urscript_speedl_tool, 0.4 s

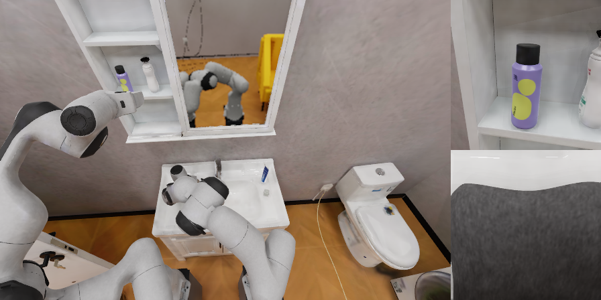R -260 1132 624, 3 100 9, 99 -4 11, 61. L -392 393 594, -19 38 91, 98 0 20, 63. Camera 1116, 0 76 66, 100 0 0

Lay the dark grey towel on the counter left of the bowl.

speedl(in_tool([0.087, -0.102, -0.042, 0.11, 0.07, -0.06]), a=5) # right
rq_move(186) # right
speedl(in_tool([0.000, 0.000, 0.000, 0.00, 0.00, 0.00]), a=5) # left
rq_move(49) # left
